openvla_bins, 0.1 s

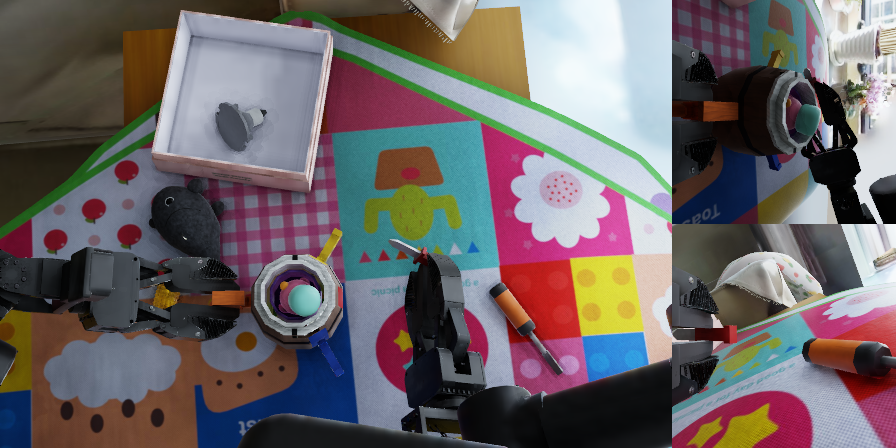R 109 53 1072, -6 -86 51, -40 49 77, 11. L -124 88 1057, 88 11 46, 1 97 -24, 16. Camera 1115, 0 -23 -97

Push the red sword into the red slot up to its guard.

123 133 126 137 132 118 0 128 128 128 128 128 128 0
